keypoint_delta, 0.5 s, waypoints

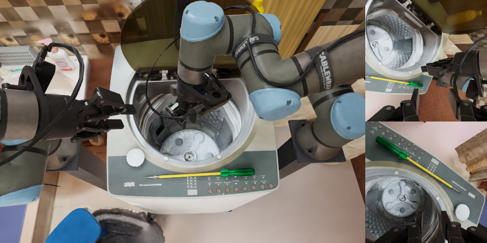R 1 624 275, -9 96 -26, -80 -22 -55, 32. L -132 461 214, 63 71 32, 63 -71 32, 48. Camera 824, -2 92 40, 100 2 0

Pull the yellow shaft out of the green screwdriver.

R457576379500497592559522539 L499499501500501500500501499
